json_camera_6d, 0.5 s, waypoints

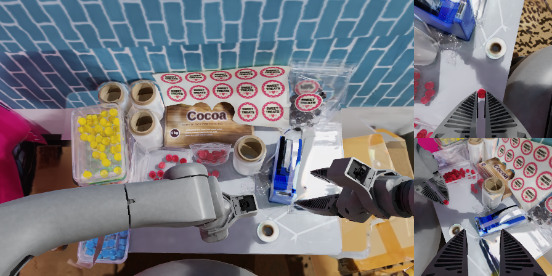R 235 117 789, -40 9 91, 50 -81 30, 71. L 37 215 867, 15 34 93, 20 91 -37, 14. Base. Camera 954, -4 -36 -93
{"right": {"position": [0.235, 0.117, 0.789], "rotation": [-0.769, -0.574, -0.282, 0.500, -0.814, 0.295], "gripper": 0.071}, "left": {"position": [0.037, 0.215, 0.867], "rotation": [0.967, -0.245, -0.071, 0.203, 0.908, -0.365], "gripper": 0.014}, "base": [0.000, 0.000, 0.000]}

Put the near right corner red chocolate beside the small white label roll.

{"right": {"position": [0.235, 0.117, 0.789], "rotation": [-0.768, -0.575, -0.281, 0.501, -0.814, 0.296], "gripper": 0.072}, "left": {"position": [0.076, 0.234, 0.882], "rotation": [0.959, -0.279, -0.056, 0.241, 0.902, -0.358], "gripper": 0.011}, "base": [0.000, 0.000, 0.000]}
